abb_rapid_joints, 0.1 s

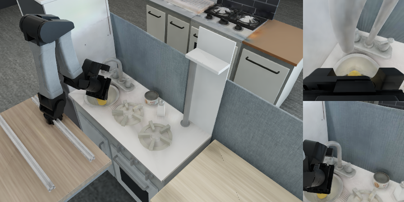R joints 13 99 11 40 -8 -7, 253 78 -16, 62 29 -73, 40 -92 -3, 43. Camera -179 -695 796, 50 51 -70, 71 -70 0
MoveAbsJ [12.9,99.0,11.5,40.3,-8.4,-6.8], vmax, fine, tool0;
g_MoveTo 43.2;

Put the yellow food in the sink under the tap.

MoveAbsJ [13.5,102.4,11.2,45.3,-6.0,-5.6], vmax, fine, tool0;
g_MoveTo 28.3;
